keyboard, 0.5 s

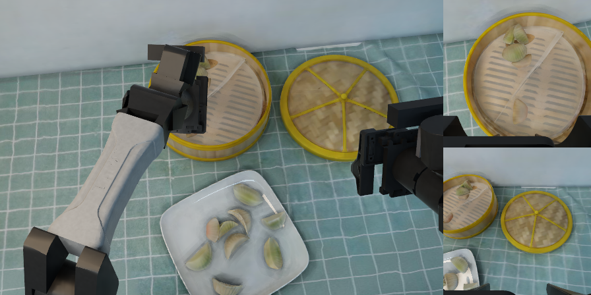R 249 694 271, -19 68 71, 98 7 19, 74. L -70 799 399, 9 84 54, 100 -5 -8, 45. Camera 910, 0 92 40, 100 0 0

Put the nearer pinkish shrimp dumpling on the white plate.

L> d7 f33 w19 e2 z2
